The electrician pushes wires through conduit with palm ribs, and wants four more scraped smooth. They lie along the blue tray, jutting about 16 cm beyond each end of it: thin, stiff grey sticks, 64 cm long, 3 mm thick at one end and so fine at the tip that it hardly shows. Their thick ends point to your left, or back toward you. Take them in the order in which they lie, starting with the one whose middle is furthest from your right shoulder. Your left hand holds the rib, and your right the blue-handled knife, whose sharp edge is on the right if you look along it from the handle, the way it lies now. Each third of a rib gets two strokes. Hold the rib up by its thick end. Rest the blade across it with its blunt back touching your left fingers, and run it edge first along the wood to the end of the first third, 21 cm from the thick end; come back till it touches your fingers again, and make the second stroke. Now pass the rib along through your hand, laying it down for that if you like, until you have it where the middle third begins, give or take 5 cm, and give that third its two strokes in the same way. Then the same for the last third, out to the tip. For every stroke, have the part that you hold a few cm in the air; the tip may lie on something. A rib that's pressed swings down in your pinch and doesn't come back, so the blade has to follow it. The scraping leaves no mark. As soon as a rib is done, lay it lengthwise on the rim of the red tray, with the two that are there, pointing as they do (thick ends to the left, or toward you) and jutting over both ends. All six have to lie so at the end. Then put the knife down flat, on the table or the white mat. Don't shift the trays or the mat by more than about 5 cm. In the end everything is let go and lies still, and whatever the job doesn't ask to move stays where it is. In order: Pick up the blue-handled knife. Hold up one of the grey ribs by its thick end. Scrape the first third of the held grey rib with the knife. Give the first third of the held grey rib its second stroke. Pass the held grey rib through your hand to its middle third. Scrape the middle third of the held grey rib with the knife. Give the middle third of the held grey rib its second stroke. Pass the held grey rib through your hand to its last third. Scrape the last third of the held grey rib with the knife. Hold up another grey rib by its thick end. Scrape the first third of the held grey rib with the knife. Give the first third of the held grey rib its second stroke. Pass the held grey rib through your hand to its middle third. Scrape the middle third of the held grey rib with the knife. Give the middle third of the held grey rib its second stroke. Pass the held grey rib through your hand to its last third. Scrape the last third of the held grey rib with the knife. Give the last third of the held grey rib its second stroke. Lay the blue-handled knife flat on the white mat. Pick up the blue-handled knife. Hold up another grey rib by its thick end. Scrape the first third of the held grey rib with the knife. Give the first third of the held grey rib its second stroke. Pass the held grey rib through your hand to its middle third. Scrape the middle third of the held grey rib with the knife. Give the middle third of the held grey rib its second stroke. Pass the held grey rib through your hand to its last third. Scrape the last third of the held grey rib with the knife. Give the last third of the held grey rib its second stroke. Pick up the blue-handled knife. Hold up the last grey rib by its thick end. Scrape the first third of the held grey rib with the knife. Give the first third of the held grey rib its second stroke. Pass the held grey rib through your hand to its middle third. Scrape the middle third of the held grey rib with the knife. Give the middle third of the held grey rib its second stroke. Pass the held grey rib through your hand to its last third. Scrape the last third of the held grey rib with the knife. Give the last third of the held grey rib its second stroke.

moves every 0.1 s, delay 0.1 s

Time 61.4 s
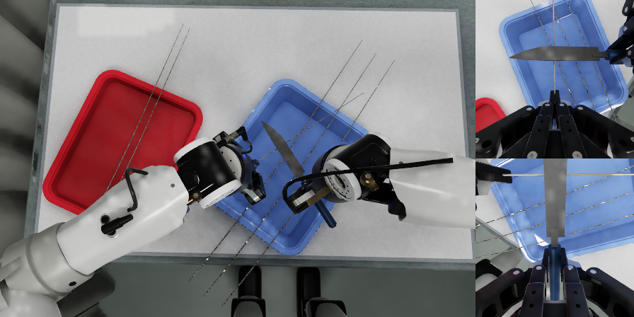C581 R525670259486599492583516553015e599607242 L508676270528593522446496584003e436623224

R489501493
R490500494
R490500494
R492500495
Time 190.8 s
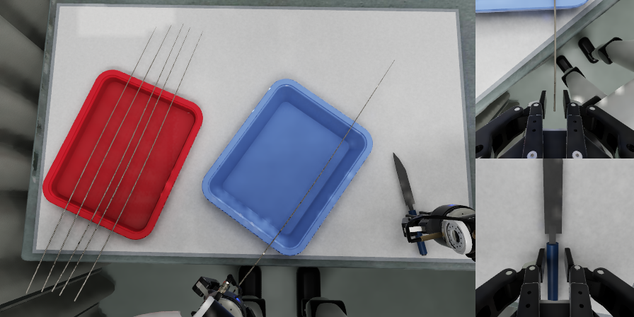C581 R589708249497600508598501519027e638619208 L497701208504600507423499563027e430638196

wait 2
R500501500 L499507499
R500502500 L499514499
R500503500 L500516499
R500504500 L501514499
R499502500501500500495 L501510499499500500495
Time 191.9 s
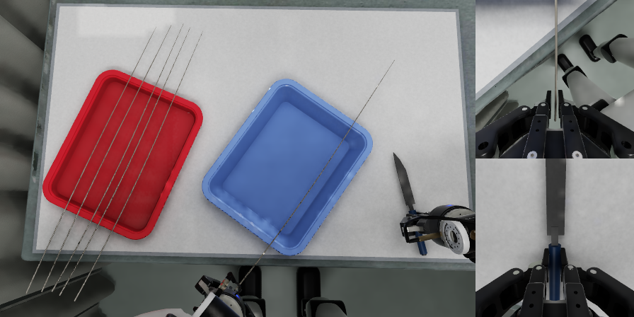C581 R589709249497600509598501519016e637620208 L497708207503600505423499564008e431639194

R502501499500500500485
R502501499500500499485
R502501499
R500487500 L500488504
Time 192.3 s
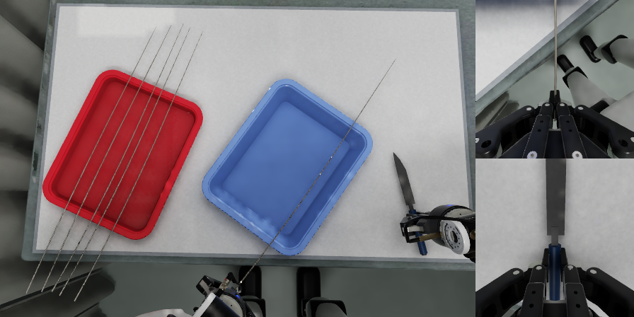C581 R589709249497600509598501519016e638618208 L497708207503600506423498564004e431639195

R499474501 L500476508
R492458507502497501490 L500468525500500499497
R486450510502495502490 L499466538500501498497
R483454512503494502490 L499472542
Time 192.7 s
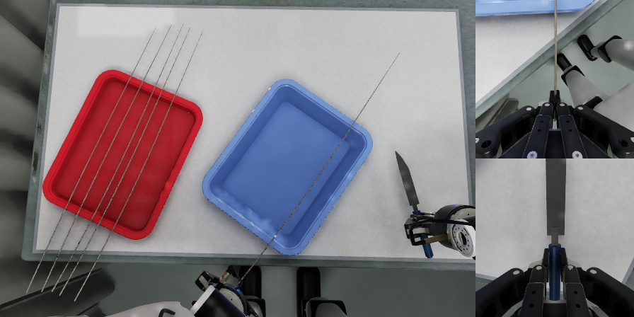C581 R585695249496600508597502523016e640614209 L497697214504600503423501564004e431636200

R483463512503494502490e501490506 L498479538
R483468510502494502490e499494506 L498483534
R489480506501497501490 L500488523
R485480507502496501490 L500490524502501500497e499485522
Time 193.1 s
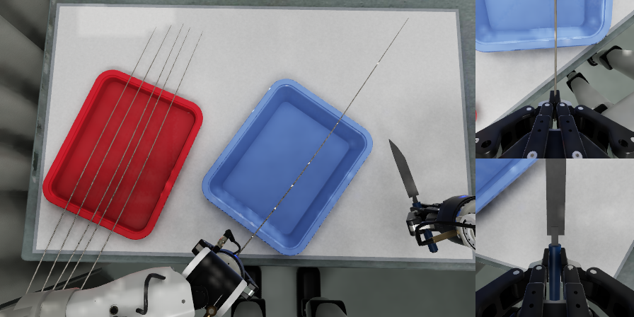C581 R579682252493599510596503529016e640609213 L497691226505600505423501564004e431632208

R480475507502494502490 L499489529e499480526
R475471509503492503490 L496486539
R484481507502495502490 L498490525
R482483507502495502490 L500491524502501500497
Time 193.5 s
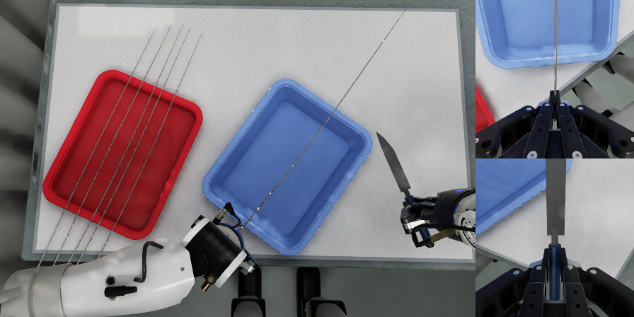C581 R572674254490599512593505537016e638607217 L497687235505600505424501565004e431627215

R477480507501494502490 L500490529e502482521
R471475509502492502490e486501515 L499488537503500501497e503478524
R481483506502495501490e490504509 L497491527504501502497
R478486505502494502490 L499492524504501501497
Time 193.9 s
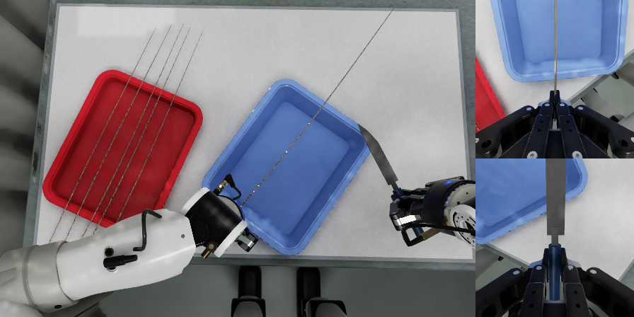C581 R564666256487598513590506544016e634607222 L497684246504600506425499566004e432622222

R473485504502493502490 L499492529505502501497
R467480508503491503490 L499489536506502502497e505482518
R480487505502494502490 L500492523504501501497e503483515
R479489505502495502490 L499493516507501501497
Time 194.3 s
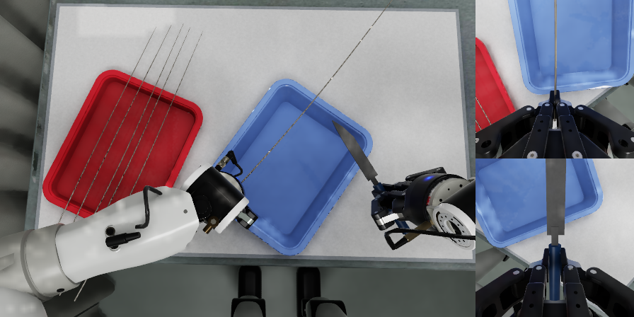C581 R554660258483598514585507553016e628607227 L496681257503599511427494568004e434618226

R471489505501493502490 L498494512510502502497
R464486506502491503490 L497494512512502502497
R477490504502494502490 L498496508507501501497
R477494503502494501490 L498498501506501499497
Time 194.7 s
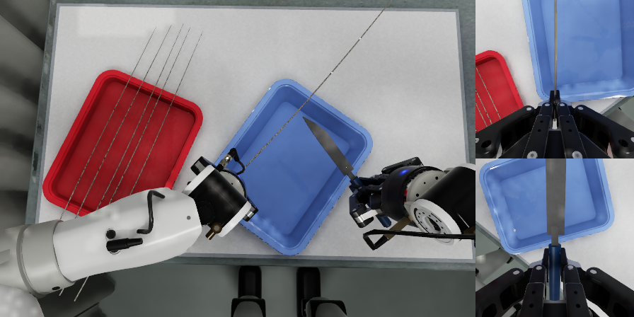C581 R542656259479597514578508561015e620606234 L496679262501597525429484568004e433615227

R470496503502492502490 L498498498510502497497e489496493
R462496503502491502490 L497500495511503497497e487497490
R477498502501495501490 L497500497506501499497
R481505500501495501490 L498501497504501497497
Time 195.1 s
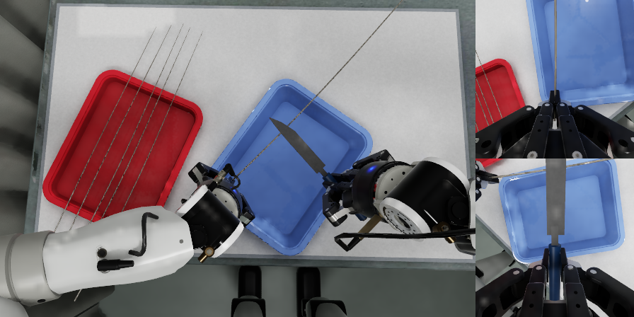C581 R532654260476596514573509568015e613607237 L496679262506593536430478568004e430614225

R479513501501494501490 L500500499507502495497
R475518491501496501490 L498500498504501497497
R477519483 L498501498
R476521479
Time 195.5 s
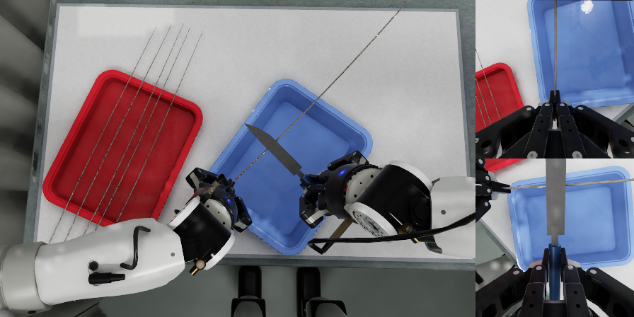C581 R523659258474595515569508572015e606610239 L496679262511591541430478568004e427615222

R478520481
R482517483
R485513487
R490509492
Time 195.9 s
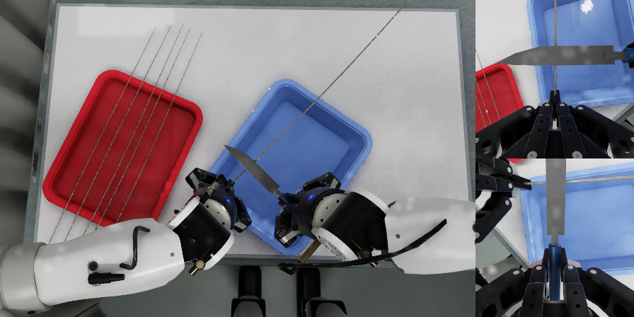C581 R515666252474595514569508572015e599616238 L496679262511591541430478568004e427615222

R493508494e493514494
R494508494e493515493
R493508492
R494506495
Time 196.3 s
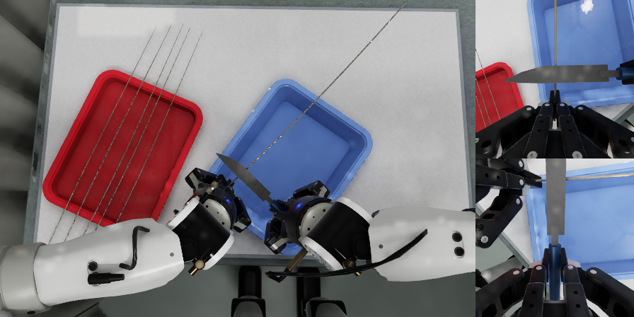C581 R512669249474595514568508573015e596620237 L496679262511591541430478568004e427615222

R495506497
R496505497
R496505497
R496505496e496510494
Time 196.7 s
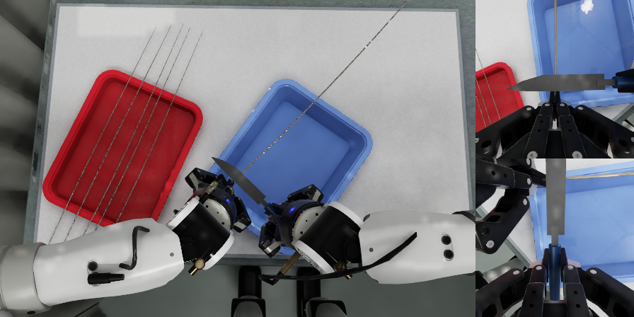C581 R510672248473595514568508572015e594622236 L496679262511591541430478568004e427615222

R498504497e497510494
R499503497
hold
hold
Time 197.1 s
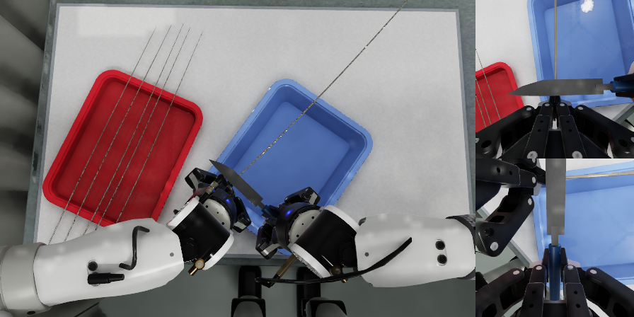C581 R509672247473595514568508573015e593624235 L496679262511591541430478568004e427615222

hold
L502498502501500500509
L503497503
L503498502
L502499501
L502499501
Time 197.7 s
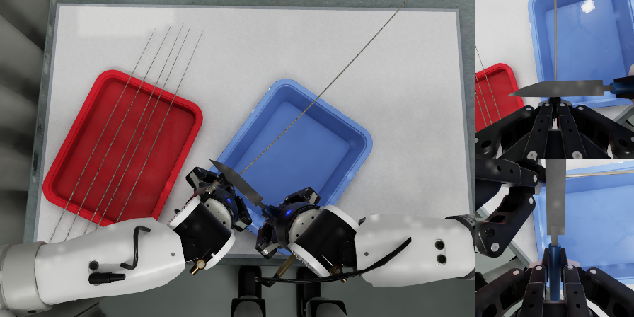C581 R509673247474595514568508572015e593624235 L496678262511590542430477567004e427615222

L502499501
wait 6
R505498505
R509497509
R517496518
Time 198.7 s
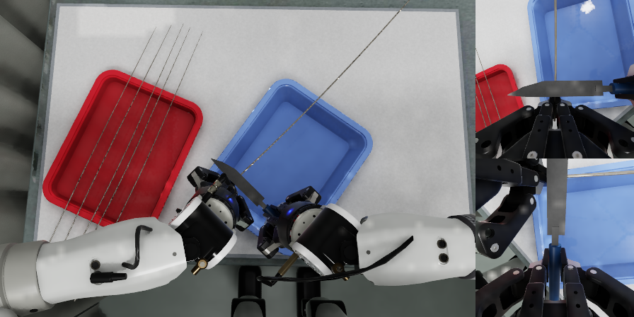C581 R510672247473595513568509573016e594624235 L497678263511590542430477568004e428615223

R522495524
R526496529
R528496530
R521497523
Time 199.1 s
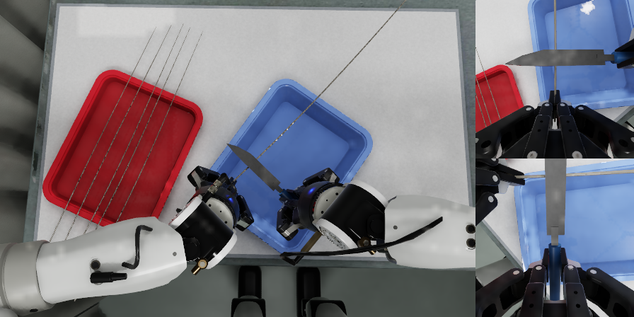C581 R518671255473595513567509574016e601621234 L497678263511590542430477568004e428615223

R521498523
R523499526
R522498525
R522499524
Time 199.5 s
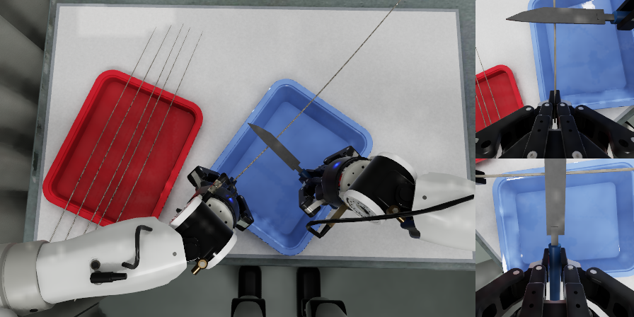C581 R527671264473595513567509573016e608619234 L497678263511590542430477568004e428615223

R524499528
R522499525
R521499524500501500490e507498498
R523500526e507498498
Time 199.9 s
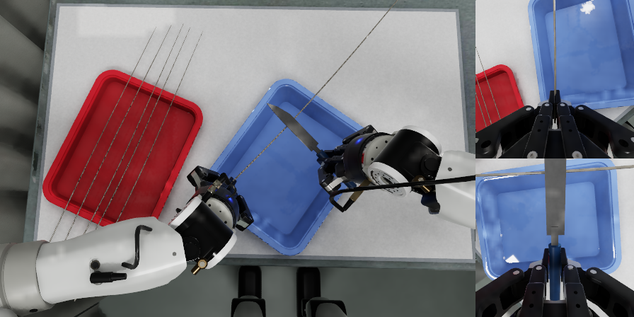C581 R535671273473595513567509573016e612616234 L497678263511590542430477568004e428615223

R522501523
R517501518
R502494502
R490488488
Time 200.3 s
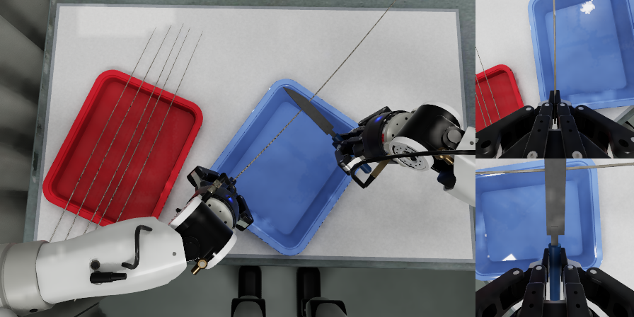C581 R541671279473596512568510573016e613616233 L497678263511590542430477567004e428615223

R479491479
R476498477
R474502474
R484502484
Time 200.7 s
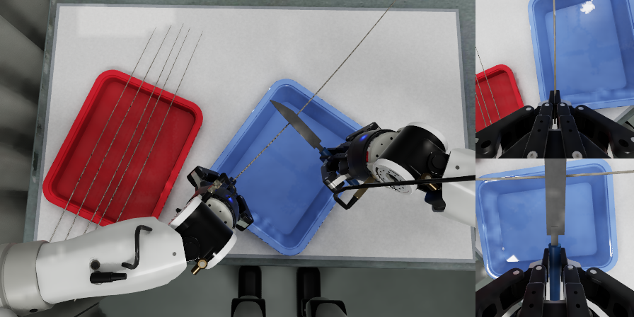C581 R532669270473595513568509572016e611617233 L497678263511590542430477568004e428615223

R483503484
R479505480
R473506473
R483504483
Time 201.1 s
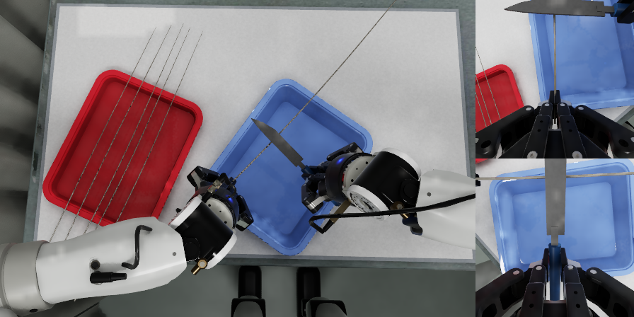C581 R526671263473595513568509572016e607620233 L497678263511590542430477568004e428615223

R483504484
R481505483
R479505480
R483504485
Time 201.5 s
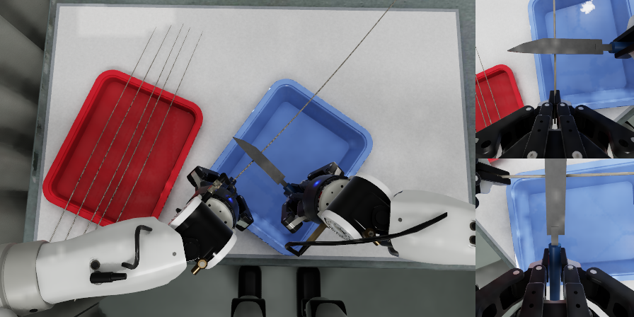C581 R517673255473595513568509573016e601623233 L497678263511590542430477568004e428615223

R489503490
R491502492
R492501493
R492501493
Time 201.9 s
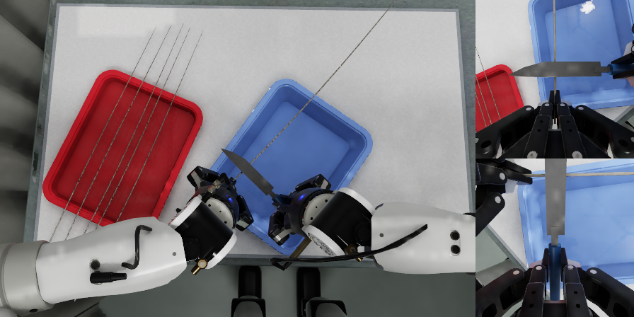C581 R513674251473595513568509573016e597625233 L497678263511590542430477568004e428615223

R494501495
R495501496
R495501496
R495501495
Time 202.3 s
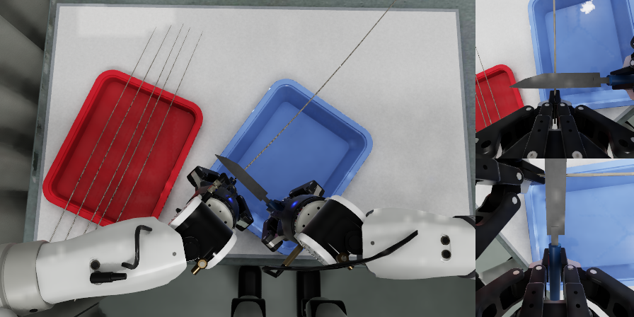C581 R511674249473595513568509573016e595626233 L497678263511590542430477568004e428615223

R495501495
R497500498
hold
hold
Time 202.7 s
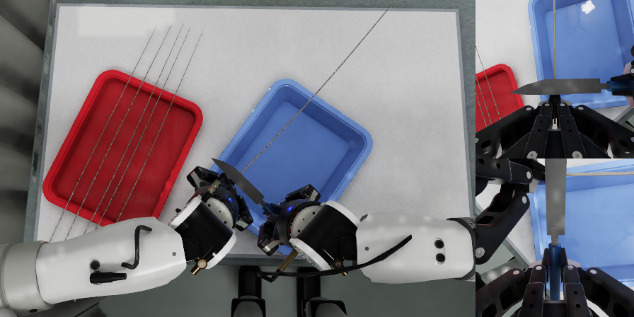C581 R510675248473595513568509573016e594626233 L497678263511590542430477567004e428615223

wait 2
R504500505498500502490
R508501509496499504490
R517503518495500505490
R523504524495500504490
R526506529496501503490
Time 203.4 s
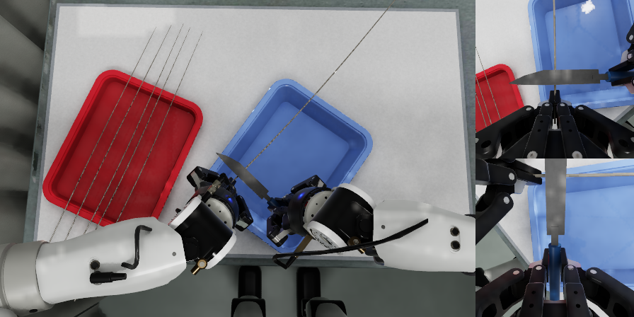C581 R513675251467594506565518574016e599626231 L497678263511590542430477567004e428615223

R527507530497501503490
R521506522498501502490
R521507522498501502490
R522508525497500503490
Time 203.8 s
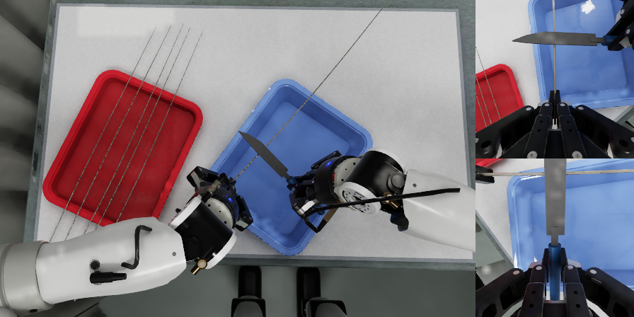C581 R522677261462593501562525574016e605625231 L497678263511590542430477567004e428615223

R521507523498502501490
R520507524498501501490
R522508526498500502490
R521507524
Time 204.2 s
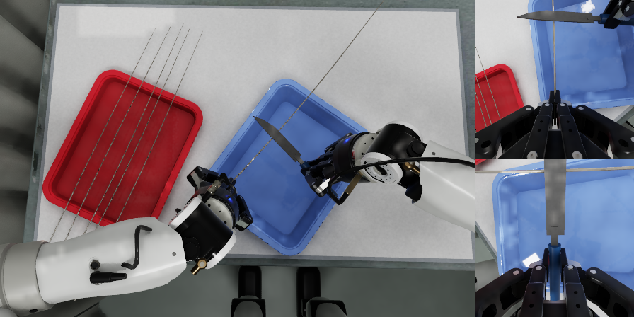C581 R529680269460592497561529574016e607624231 L497678263511590542430477567004e428615223

R519507523499501501490
R520509526498500502490
R518507523
R513505518499501501490e493501502
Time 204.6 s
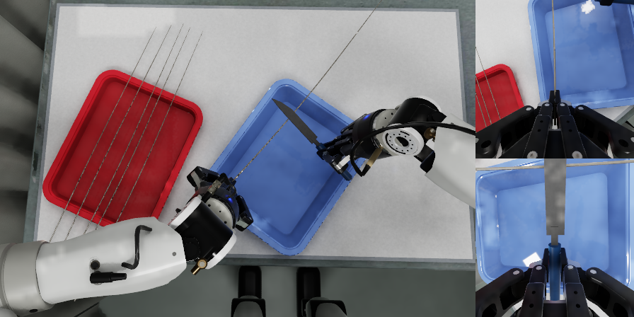C581 R538684279458591495561532573015e606622232 L497678263511590542430477567004e428615223

R506490510
R501477502
R499468497502501498490
R499465495503501496490
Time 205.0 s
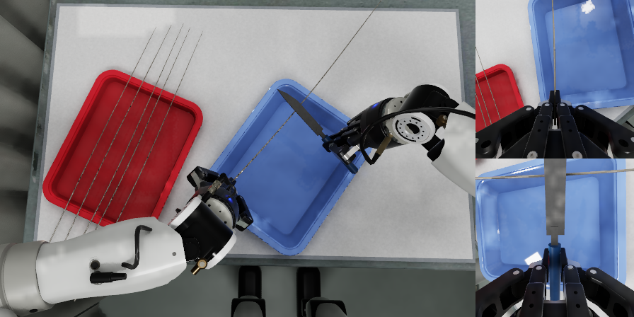C581 R539679280458591494561533572015e606621233 L497678263511590542430477567004e428615223

R498468494503501497490
R495471490503501495490
R493472484503501492490
R492474484504501492490
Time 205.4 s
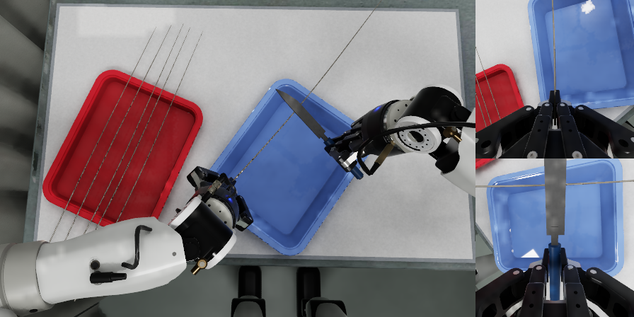C581 R536667275465594497564526572015e610617234 L497678263511590542430477567004e427615222

R491478482504501491490 L494504492500499498500
R489481478504501489490 L489508485501499495500
R488485481504501492490 L487510483500499496500
R490489486503501494490e493481512 L484513479499499495500
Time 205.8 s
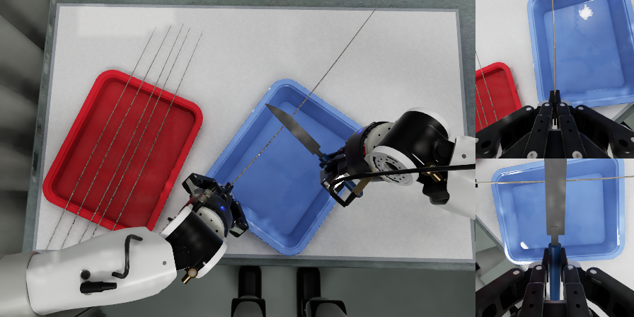C581 R531659266479598503569512572015e607612238 L494680259515589543428480567004e423615217

R493493487502501494490e493477513 L482515475500499493500
R494492490503500494490 L477519471500498493500
R496495495502500497490 L478520471500498493500
R498498500 L478522470499498494500
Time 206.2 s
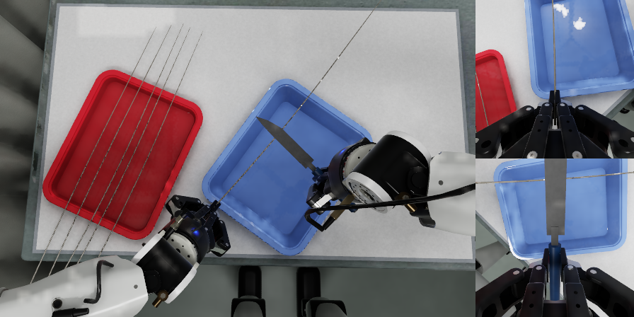C581 R529658262486599505570506571015e605606241 L489685250525585546426487565004e415614205

Re502486505 L479522469499498494500
Re502483505 L479525470498498495500
R503497504 L479528471498498496500
R502498503 L483523477498498497500
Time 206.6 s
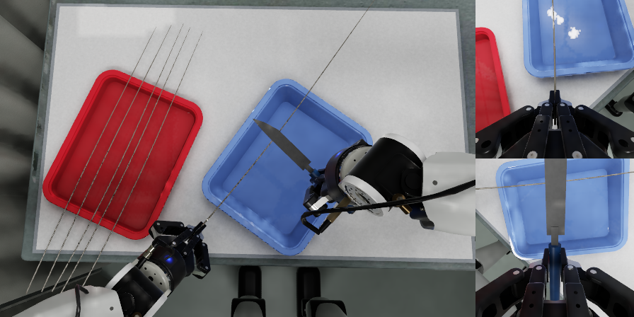C581 R528657262487599506570505571015e604603242 L482693241532582547423493564004e410612195

L486524479497498498500
L487527481497499498500
Re501487503 L490527484496499500500
Re501487504 L493524489496499501500
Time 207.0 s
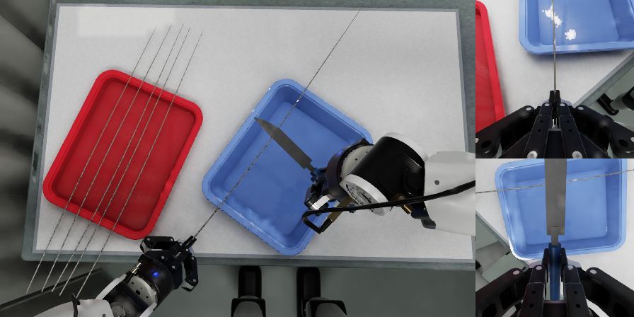C581 R528658261486599505570507571015e604603243 L477703234533583545422497562004e410613191

R502499502 L498517494
L499512495
L500506497498500500514
L500503497499500500511
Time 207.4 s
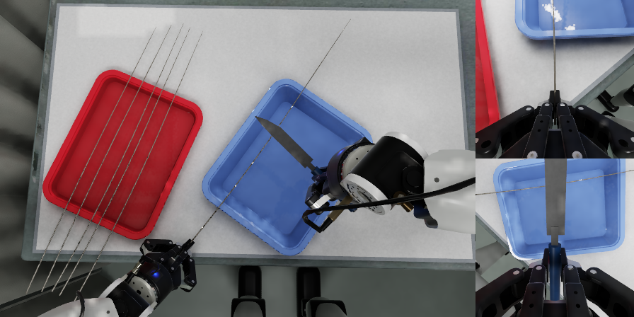C581 R529657262487599506570505571015e604601243 L477707233533584544422498562006e411615191

L499502498499500501507e500502496
L499502498
L500501498
L500501498
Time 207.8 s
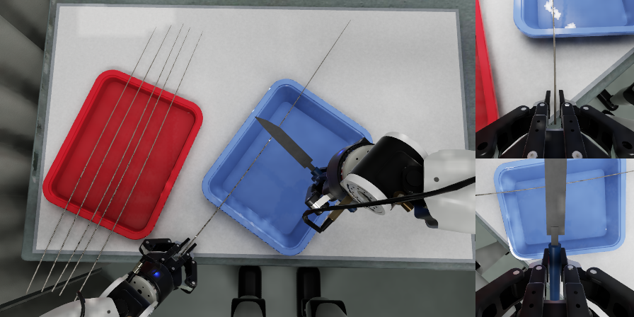C581 R529657262487599505570506571016e605600243 L477708233532584543422498562014e411616191

L503490503
L506480508498500502500
L512478520497499504509
L518482528496499505508
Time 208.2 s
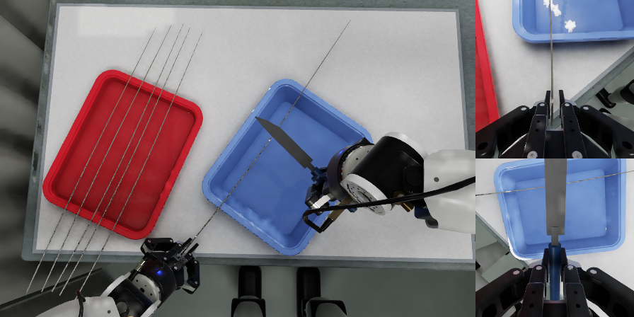C581 R529657262487599505570506571016e605600243 L478703235529587540421497562017e412616194

Re500493502 L522485528496499504506
Re500493502 L522488529496499504500
L524492530495499505500
L524493531495499505500
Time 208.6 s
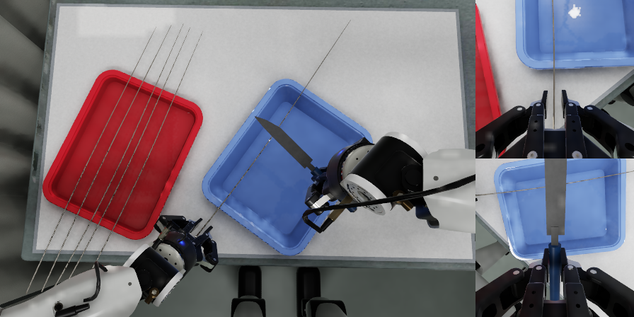C581 R529657262487599506570505571016e604598244 L485700244522592534421497561022e417619202

L524495531495499505500
L523497532495499505500
L524497531495499504500
L523498529495499504500
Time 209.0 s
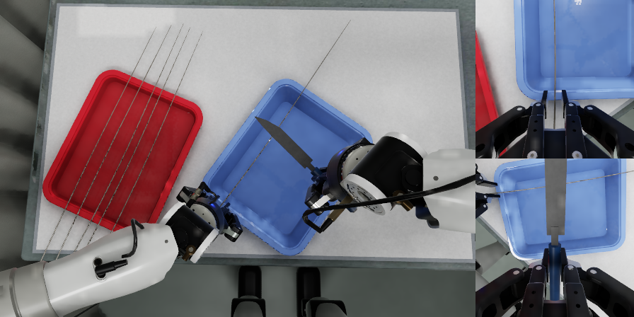C581 R529657262486599505570506571016e604598244 L494699256513596525420495560022e429624217

L520500525496499504500e531508522
L518500521496499504500e527507517
L515501516496499503500
L511499512
